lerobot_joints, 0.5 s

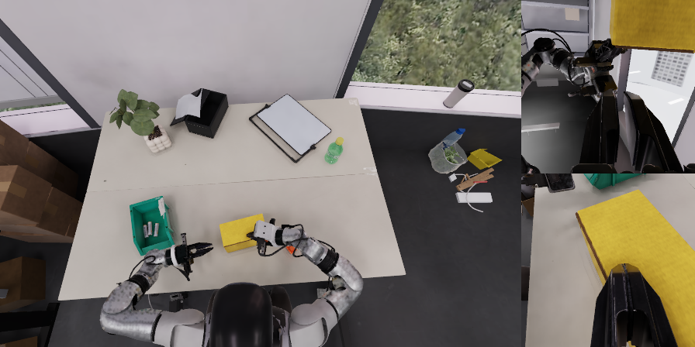R joints -46 -55 34 -24 52 41 34, 259 0 128, 16 84 -52, 98 -19 -1, 0. L joints -34 88 -72 -4 96 44 58, 221 127 151, 24 -97 0, 97 24 -7, 7. Camera 69 -32 1002, 43 -1 -90, -2 -100 0
{"right_j1.pos": -46.2, "right_j2.pos": -54.5, "right_j3.pos": 34.4, "right_j4.pos": -24.2, "right_j5.pos": 52.3, "right_j6.pos": 41.3, "right_j7.pos": 34.0, "right_grip.pos": 0, "left_j1.pos": -34.3, "left_j2.pos": 88.4, "left_j3.pos": -71.7, "left_j4.pos": -3.5, "left_j5.pos": 96.4, "left_j6.pos": 44.2, "left_j7.pos": 58.1, "left_grip.pos": 9}

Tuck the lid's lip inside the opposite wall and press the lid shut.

{"right_j1.pos": -46.2, "right_j2.pos": -54.4, "right_j3.pos": 34.6, "right_j4.pos": -24.1, "right_j5.pos": 52.2, "right_j6.pos": 41.0, "right_j7.pos": 33.9, "right_grip.pos": 0, "left_j1.pos": -34.4, "left_j2.pos": 88.8, "left_j3.pos": -71.5, "left_j4.pos": -3.6, "left_j5.pos": 96.1, "left_j6.pos": 44.0, "left_j7.pos": 58.5, "left_grip.pos": 13}
